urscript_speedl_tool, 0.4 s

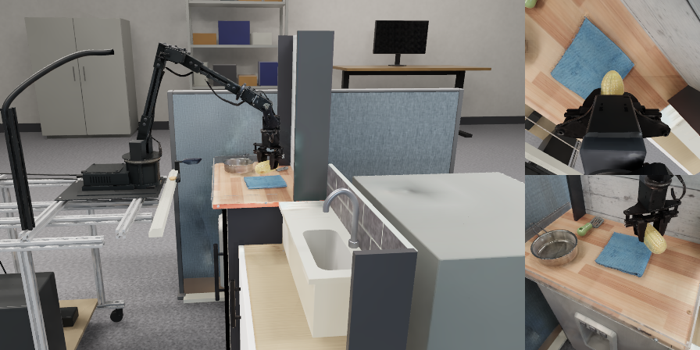R 17 302 1101, 4 100 2, 78 -1 -63, 30. Camera 369, 0 29 96, 100 0 0

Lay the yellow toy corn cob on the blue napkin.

speedl(in_tool([0.044, -0.048, 0.043, 0.01, 0.00, 0.00]), a=5)
rq_move(148)
